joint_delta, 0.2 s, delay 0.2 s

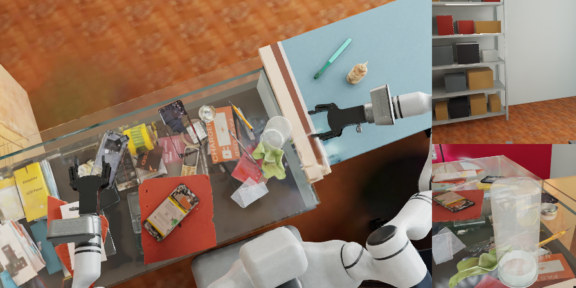R joints 18 76 -70 -53 -70 -104 93, 341 -256 59, 23 85 -48, 96 -27 -2, 61. L joints -1 -108 43 122 108 75 -152, 429 328 158, 94 -24 -26, -25 -97 -2, 62. Camera 157 100 1252, 19 -7 -98, -35 -94 0

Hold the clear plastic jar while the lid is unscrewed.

R528517489544500480449501
